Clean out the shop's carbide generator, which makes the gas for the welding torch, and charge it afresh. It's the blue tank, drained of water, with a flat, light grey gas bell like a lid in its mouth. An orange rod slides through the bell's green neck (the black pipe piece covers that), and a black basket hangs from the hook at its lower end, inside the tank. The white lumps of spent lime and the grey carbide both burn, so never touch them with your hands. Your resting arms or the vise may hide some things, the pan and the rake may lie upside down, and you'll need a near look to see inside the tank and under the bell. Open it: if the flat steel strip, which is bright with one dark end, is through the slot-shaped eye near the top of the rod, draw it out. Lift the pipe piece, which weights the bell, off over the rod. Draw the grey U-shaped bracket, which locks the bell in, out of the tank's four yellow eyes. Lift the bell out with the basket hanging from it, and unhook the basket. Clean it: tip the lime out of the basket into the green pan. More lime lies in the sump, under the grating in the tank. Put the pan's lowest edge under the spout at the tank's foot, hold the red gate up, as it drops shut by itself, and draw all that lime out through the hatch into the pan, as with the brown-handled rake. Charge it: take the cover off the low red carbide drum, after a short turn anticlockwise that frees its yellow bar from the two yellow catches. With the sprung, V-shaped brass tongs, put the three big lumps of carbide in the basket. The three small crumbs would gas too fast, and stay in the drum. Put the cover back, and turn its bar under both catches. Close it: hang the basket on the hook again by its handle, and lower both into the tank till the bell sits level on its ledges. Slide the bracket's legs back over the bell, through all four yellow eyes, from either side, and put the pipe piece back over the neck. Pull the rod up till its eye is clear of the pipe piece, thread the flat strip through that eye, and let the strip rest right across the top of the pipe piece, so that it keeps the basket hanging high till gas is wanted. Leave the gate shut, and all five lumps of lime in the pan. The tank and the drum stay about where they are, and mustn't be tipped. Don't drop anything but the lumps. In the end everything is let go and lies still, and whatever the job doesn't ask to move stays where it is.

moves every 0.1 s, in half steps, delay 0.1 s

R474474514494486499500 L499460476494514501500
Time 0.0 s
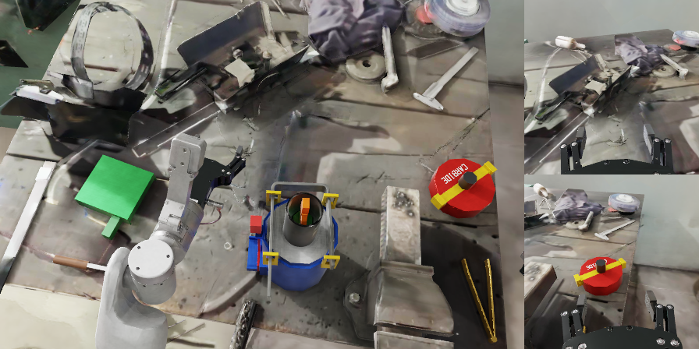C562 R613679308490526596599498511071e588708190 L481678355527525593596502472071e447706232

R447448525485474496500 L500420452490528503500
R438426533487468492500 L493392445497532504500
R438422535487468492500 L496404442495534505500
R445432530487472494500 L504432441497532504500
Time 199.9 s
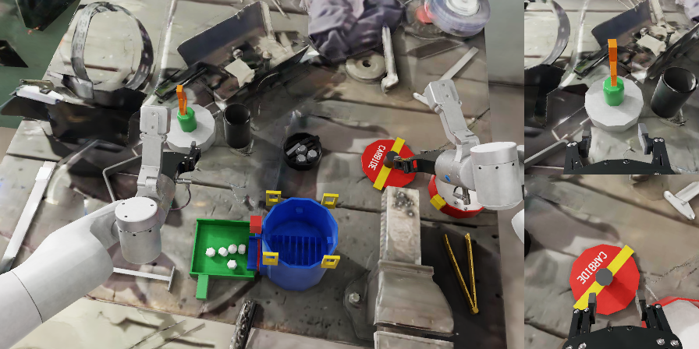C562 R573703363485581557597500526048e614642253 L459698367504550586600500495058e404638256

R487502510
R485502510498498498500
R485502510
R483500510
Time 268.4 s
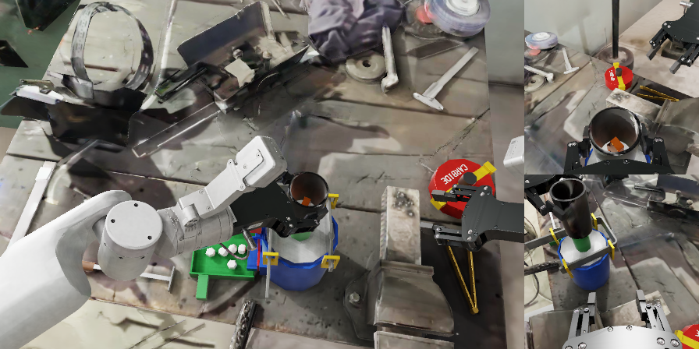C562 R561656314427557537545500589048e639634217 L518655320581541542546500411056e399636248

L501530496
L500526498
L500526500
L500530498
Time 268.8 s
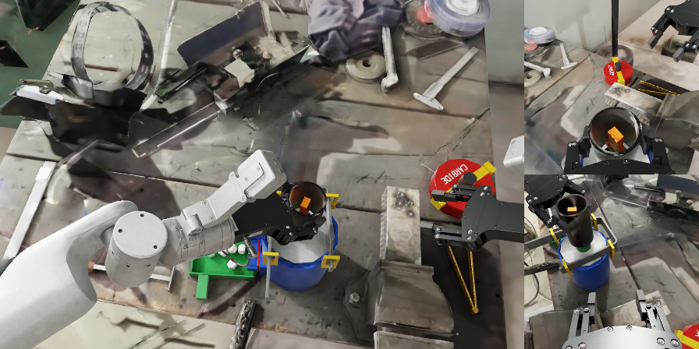C562 R561656314427557537545500589048e639634217 L518661319581541542546500411056e399638248

L500518498
L500514498
L502514500
L502518498
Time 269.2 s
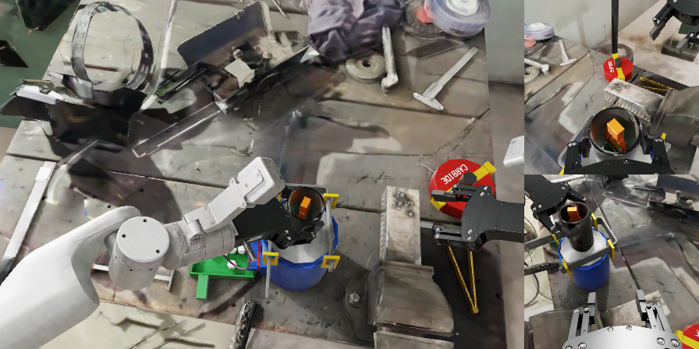C562 R561656314427557537545500589048e639634217 L518665319581541542546500411056e398639248

L500518500
L500518498
L502514498e500514500
L502508500e500512500
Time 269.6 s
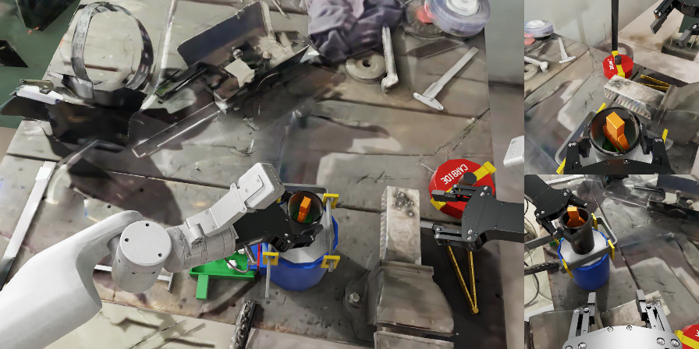C562 R561656314427557537545500589048e639634217 L518668319581541542546500411056e398639248

hold
hold
hold
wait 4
L500502500500500500516
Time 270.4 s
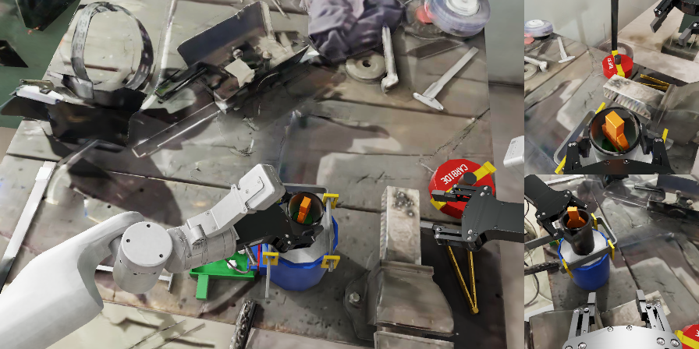C562 R561656314427557537545500589048e639634217 L518668319581541542546500411056e398641248

L500502500500500500516
L500502500500500500514
L498502498
hold
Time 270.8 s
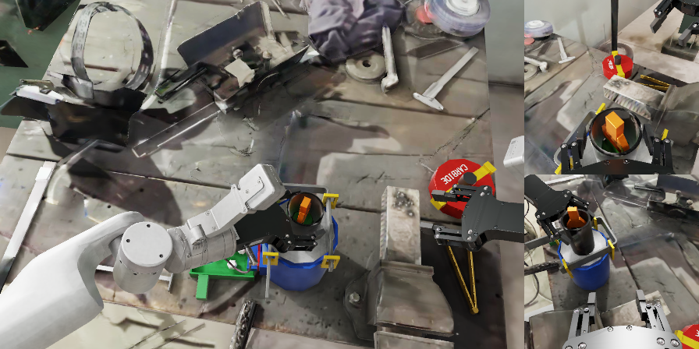C562 R561656314427557537545500589048e639634217 L518668319581541542546500411070e398641247

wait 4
L474496487
L446488475
L432484475
L458488488
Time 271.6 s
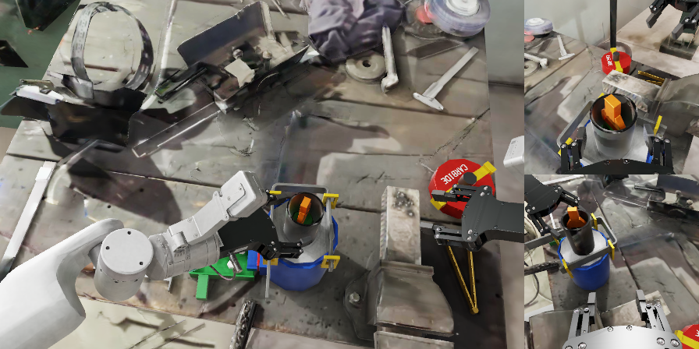C562 R561656314427557537545500589048e639634217 L511667316582541541545499411070e395640241

L459502512498492502476
L447510525494488503476
L434512533495484505484
L436516537495482505500
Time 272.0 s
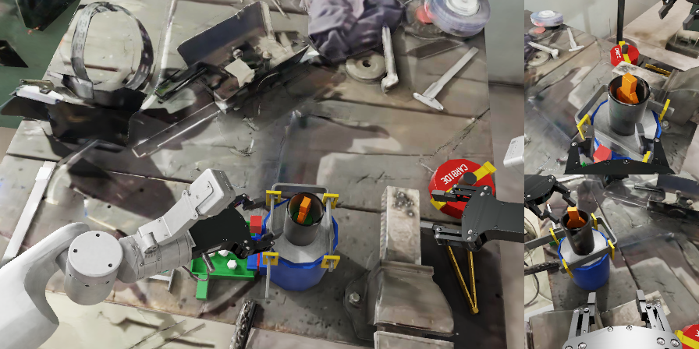C562 R561656314427557537545500589048e639634217 L501668317578543545550498414049e392639234

L439518541495482505500
L439522543495482505500
L463514527496488503500
L463516527494490503500
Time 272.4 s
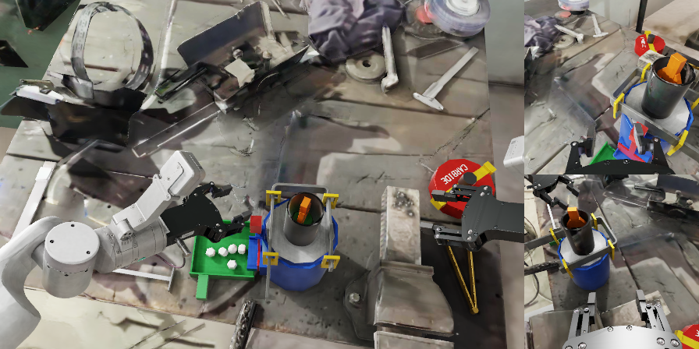C562 R561656314427557537545500589048e639634217 L490671325571547552560498420047e391638231

L450520535492486503500
L439522543493482505500
L463514525496488503500
L463514525496490503500
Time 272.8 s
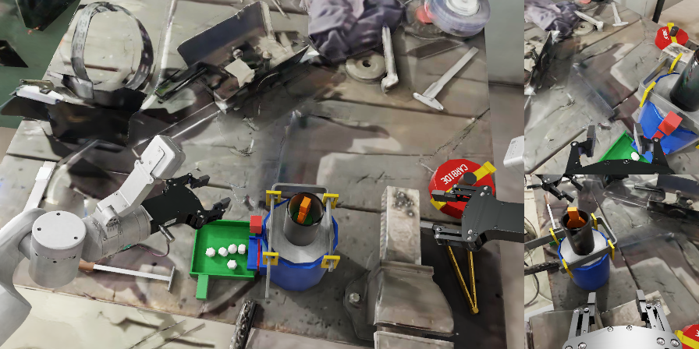C562 R561656314427557537545500589048e639634217 L481675331565551556567496426047e391638230

L450520531494486503500
L437524539493482505500
L461516523496490503500
L461514521496490503500
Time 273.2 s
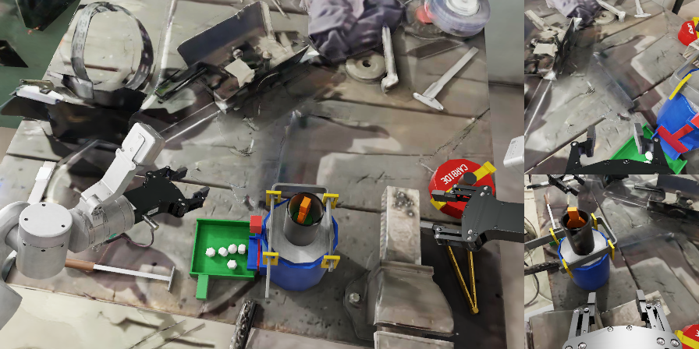C562 R561656314427557537545500589048e639634217 L471678337558555560574495433047e391638230

L447522525494486503500
L436526533493482505500
L460516519494490503500
L460514516496492503500
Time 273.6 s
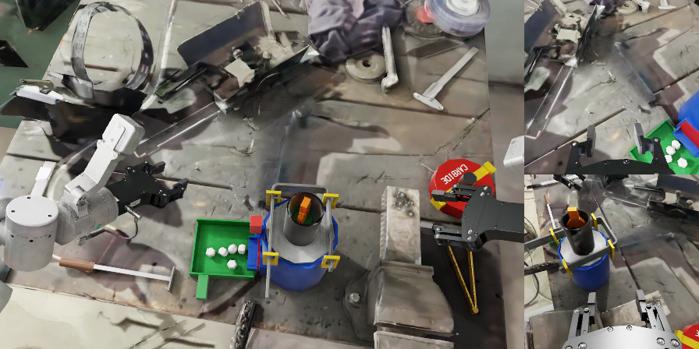C562 R561656314427557537545500589048e639634217 L461682342551558563580495440047e391639230

L446520517496488503500
L432526521495484505500
L455518514496490503500
L455516512496490503500
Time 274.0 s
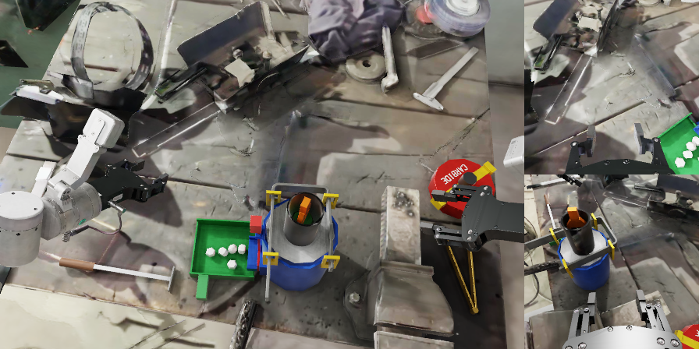C562 R561656314427557537545500589048e639634217 L451685346545561565584495446047e391639230

L441522512494488503500
L427526514495486505500
L455518508496492503500
L456518506496492503500
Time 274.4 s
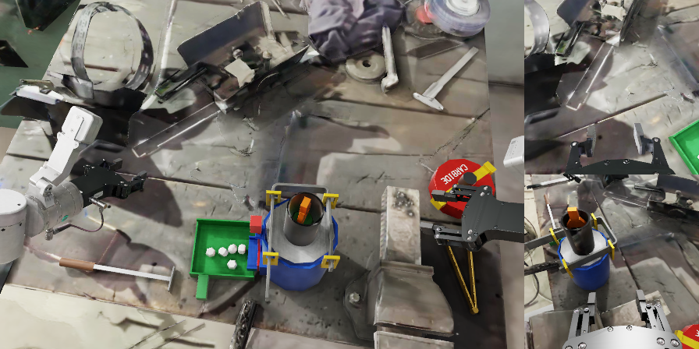C562 R561656314427557537545500589048e639634217 L441689348539563567588496453047e391639229

L441522508494488503500
L427526510494486503500
L454516506496492503500
L454516504496490503500
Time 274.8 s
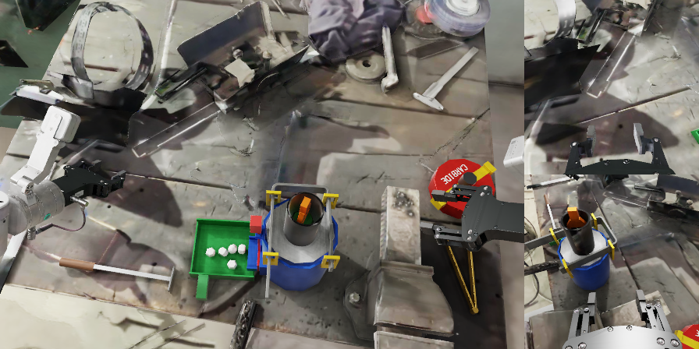C562 R561656314427557537545500589048e639634217 L430693350533566567591496459047e391639229

L443520508496488503500
L429526510494486503500
L454518506496492503500
L458518506496492503500
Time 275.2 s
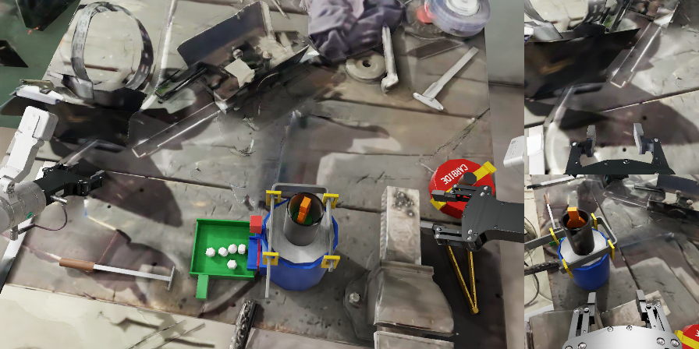C562 R561656314427557537545500589048e639634217 L418696351526568568594497467047e391639229

L445522507494490503500
L431526509494488503500
L458516506496492503500
L458518502496492503500
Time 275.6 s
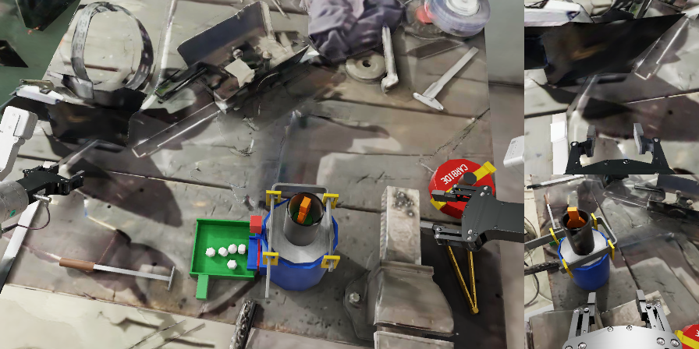C562 R561656314427557537545500589048e639634217 L408700353521571568596498473047e391639230

L444522502496490503500
L434526501496490503500
L458518502496494503500e503514504
L467516498498494502500e500514502
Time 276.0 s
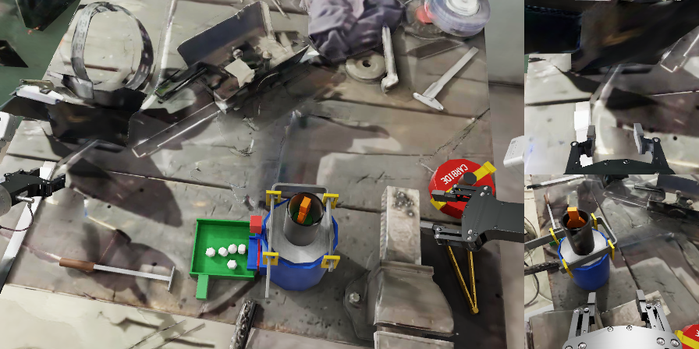C562 R561656314427557537545500589048e639634217 L397704353515573567598499479047e392640231

L471518494498494500500
L467518492
L471510496498496500500
L477508497
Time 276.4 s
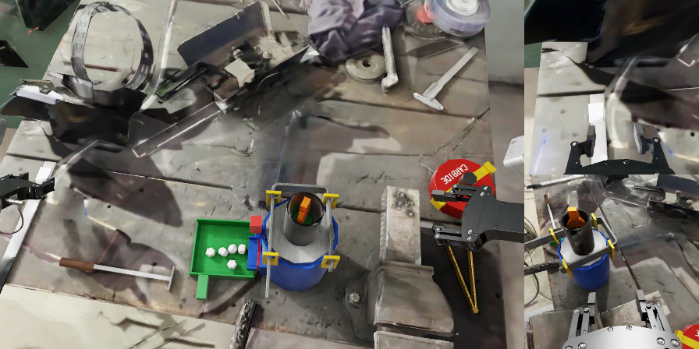C562 R561656314427557537545500589048e639634217 L391706352512574567598500482047e392641231

L485508496
L488508498
L486508498498498500500
L486508498
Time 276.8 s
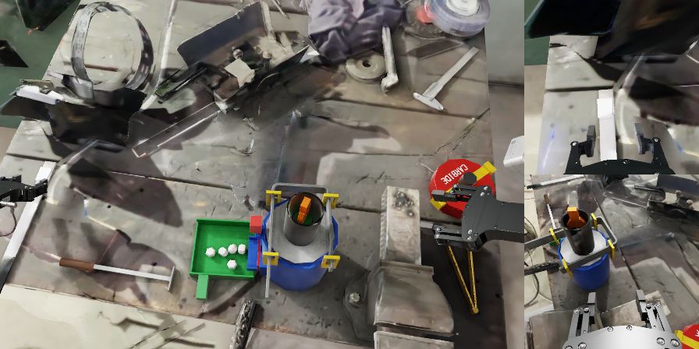C562 R561656314427557537545500589048e639634217 L387708351512574566599500483047e392641231

L488508498498498500500
L494506499
hold
hold
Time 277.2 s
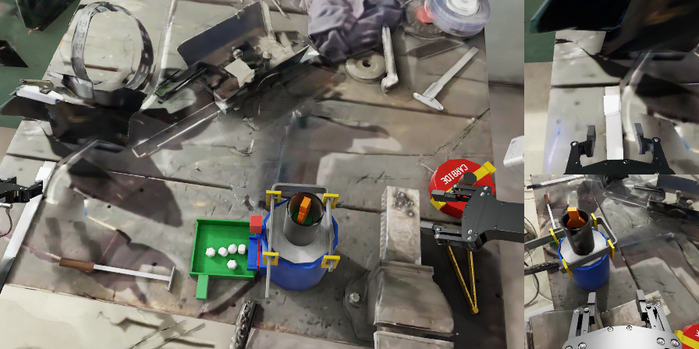C562 R561656314427557537545500589048e639634217 L385708351511574566599500485047e392642232

hold
L499520496500500500495
L497534494500500500495
L497538492
L497528494
L497522494
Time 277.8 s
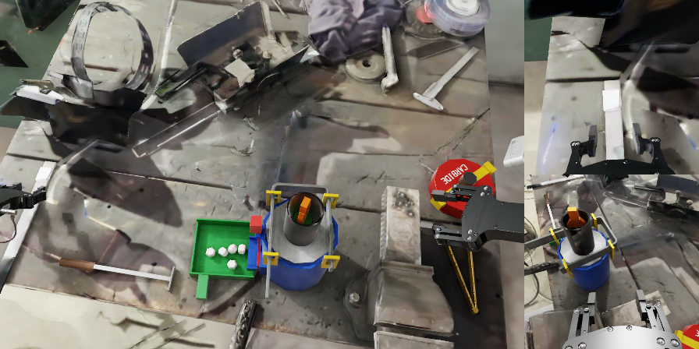C562 R561656314427557537545500589048e639634217 L385714350511574566599500484043e392642232

L497514496
L500514498
L500514500500502500500
L500512500
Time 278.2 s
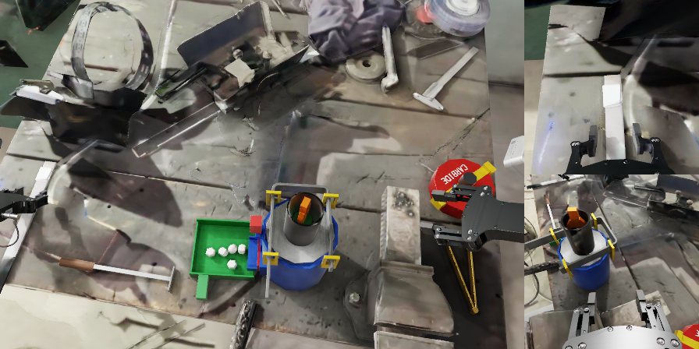C562 R561656314427557537545500589048e639634217 L385717349511574566599500484043e392643232

L500510500
L500512500
L500512500
L500506500
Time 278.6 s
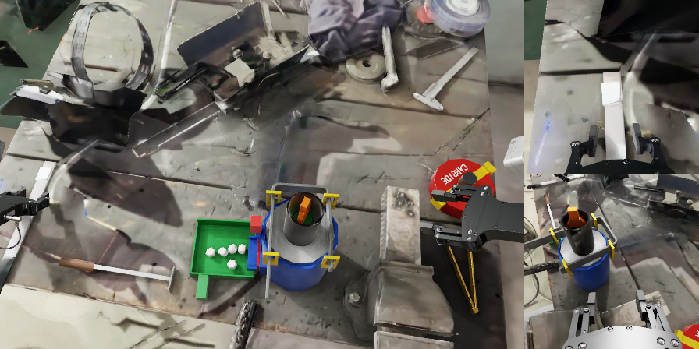C562 R561656314427557537545500589048e639634217 L385719349511575566599500484043e392643233

hold
L500500502502500500460
L500500502502500500460
L498500500500500500470
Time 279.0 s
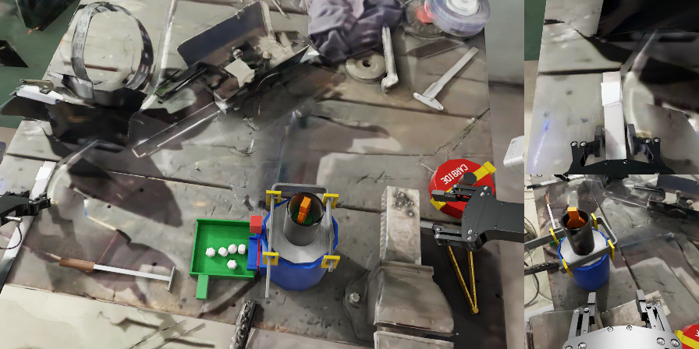C562 R561656314427557537545500589048e639634217 L385720350511574566599500483027e392644233

L498500500500500500478
L500500500500500500478
L500500500500500500478
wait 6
L502478502
L504458501
L505442505
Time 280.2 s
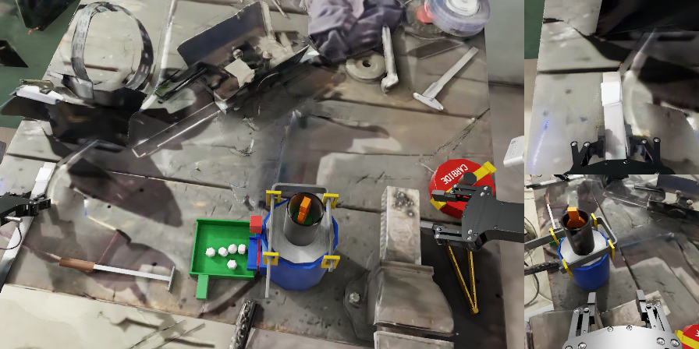C562 R561656314427557537545500589048e639634217 L385719349511575565599500483023e392643233

L505436509
L503458508
L501478506
L500492502
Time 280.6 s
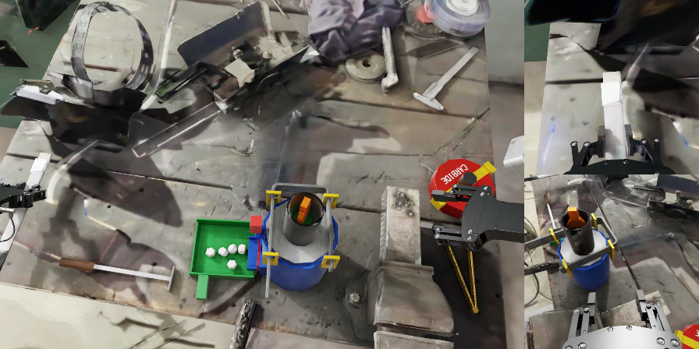C562 R561656314427557537545500589048e639634217 L386711350511575565599500483023e392641231

L501492504
L499492504
L499492504
L499492504
L499492504
L498494502
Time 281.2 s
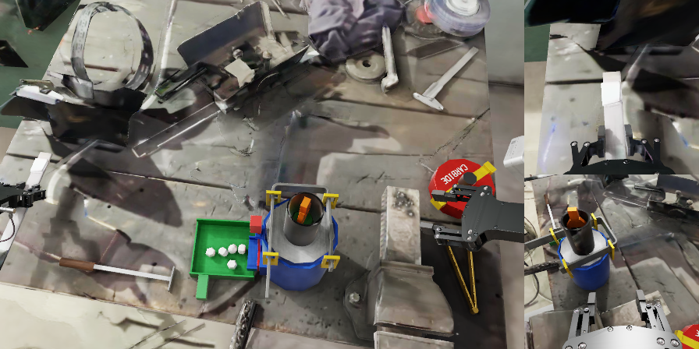C562 R561656314427557537545500589048e639634217 L386710350511575566599500483023e392641231

hold
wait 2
L526482499500506500490
L550466497500514500490
L566456499502518500490
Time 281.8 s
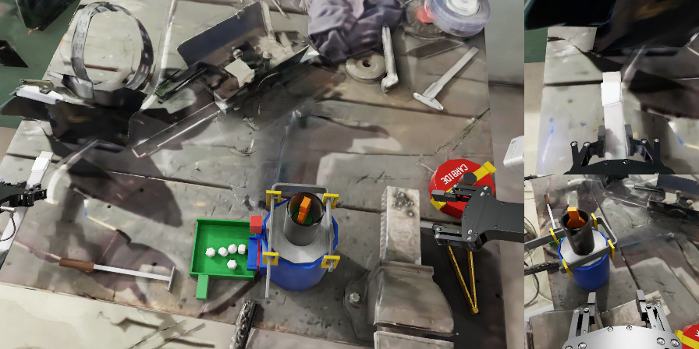C562 R561656314427557537545500589048e639634217 L389708349513575565598500480023e391641230

L542470500502512500490
L542470498500512500490
L552466497500514500490
L566456499502518500490
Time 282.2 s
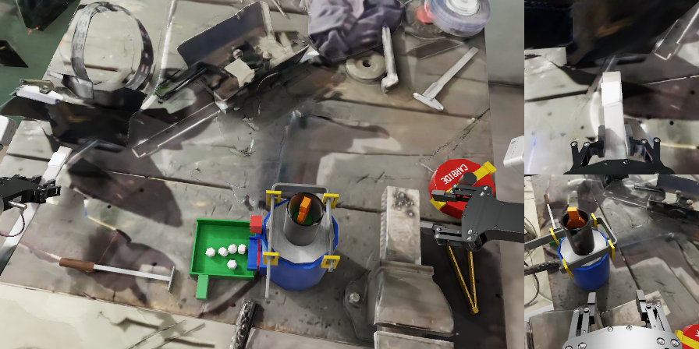C562 R561656314427557537545500589048e639634217 L399701349519575563596500471023e391640229

L542472498500512500490
L542470498500512500490
L554466497500516500490
L568456499502518498490
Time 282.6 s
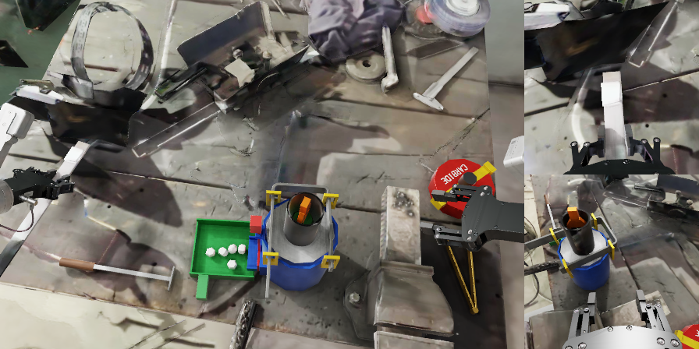C562 R561656314427557537545500589048e639634217 L409695348525575561592500462023e391639229

L544470500502512500490
L546470500502512500490
L556466498500516500490
L570456499500520498490
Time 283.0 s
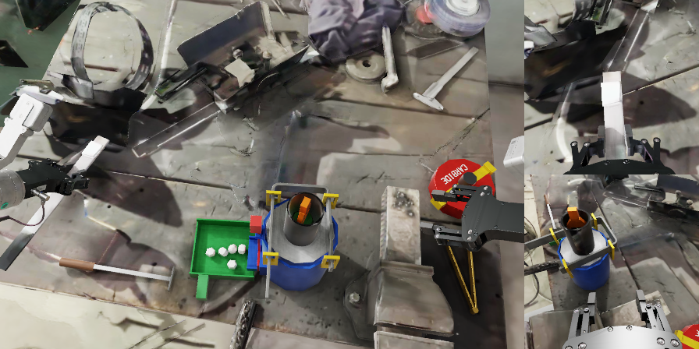C562 R561656314427557537545500589048e639634217 L418688348531575559588500453023e391639231

L546470500500512500490
L546472498502512500490
L555468493500516500490
L569458491500520500490
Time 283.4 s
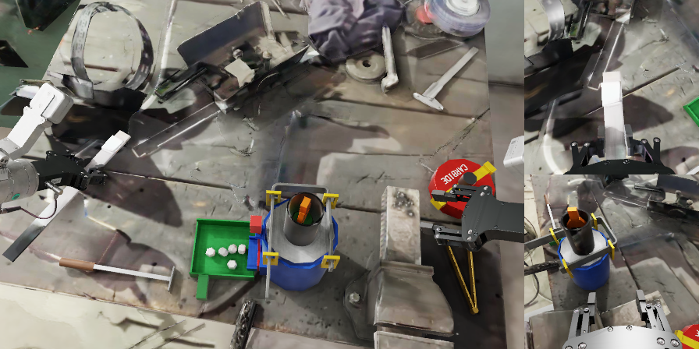C562 R561656314427557537545500589048e639634217 L429682347537575555583500444023e392639233

L546470496502514500490
R499500474503496506500 L545474490502514500490
R495498448504490512500 L554474479500518500490
R500500437504488514500 L569466475500522498490
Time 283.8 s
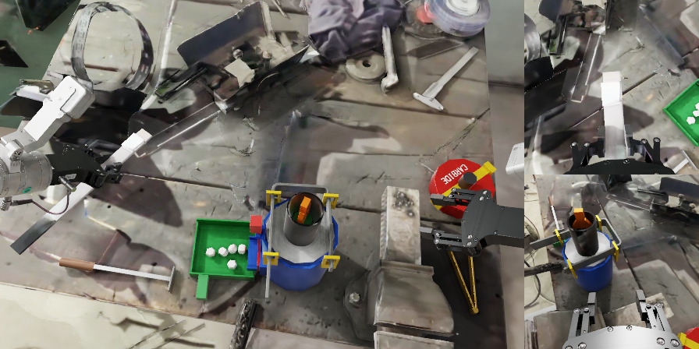C562 R560655311424555536543500590048e640635215 L439676345543575551576500435023e393639236

R501502462503492508500 L545476486500514500490
R501502460503492510500 L543480478502516500490
R497498446504488514500 L552480465500520500490
R500502437504490514500 L559476458500522500490
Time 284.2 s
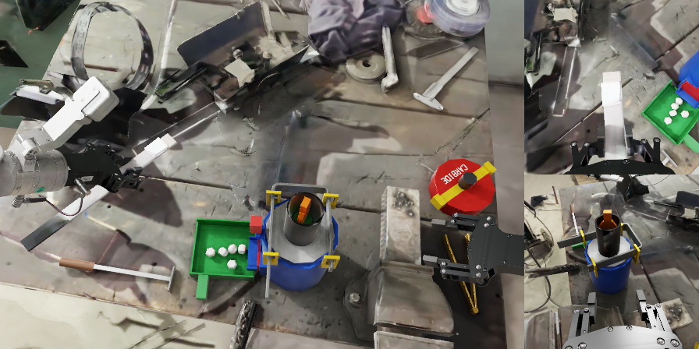C562 R559655301417547531535500594048e642636207 L449671340549575545567500426023e393638237

R501502460503494508500 L537482475502514500490
R500504458501492508500 L538486467500516500490
R497500446504488514500 L544488454500520500490
R498502438504488516500 L551486445500522500490
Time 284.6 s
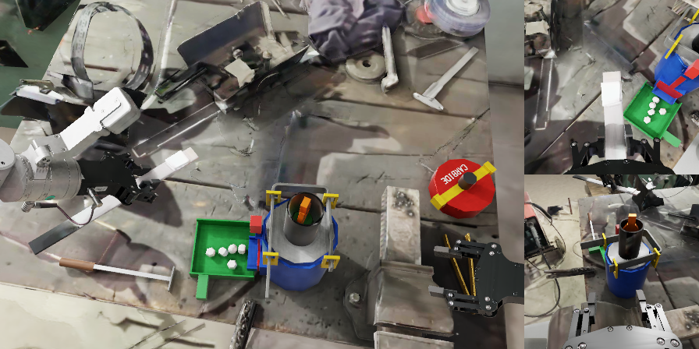C562 R558654291412539526529500596048e643637198 L458668332555575538557500418023e393638237

R501504460501494508500 L531492463500514500490
R502504486 L529492462500514500490
L538492451500518500490
L547490441502522500490
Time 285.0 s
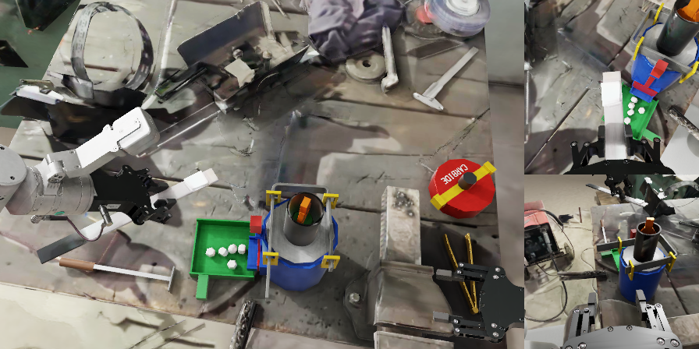C562 R558655285409535523525500597048e643637193 L465666323559575531547499412023e393637235

L529494460500514500490
L529494460500514500490
L537492449500518500490
L546490439500522500490
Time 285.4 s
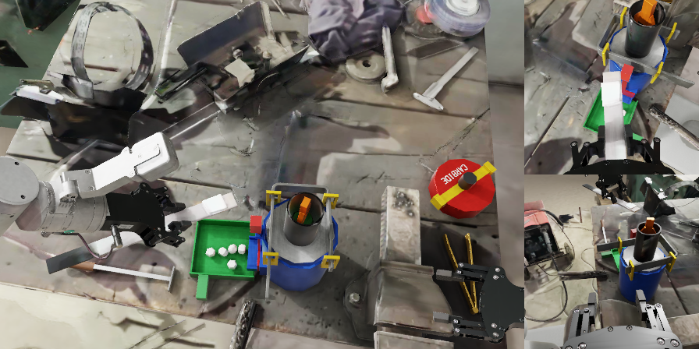C562 R558655285409535523525500597048e643637193 L472664314562574524536500407023e392637234

L529492462500514500490
L534494465500514500490
L546492455500518500490
L557492446500524500490
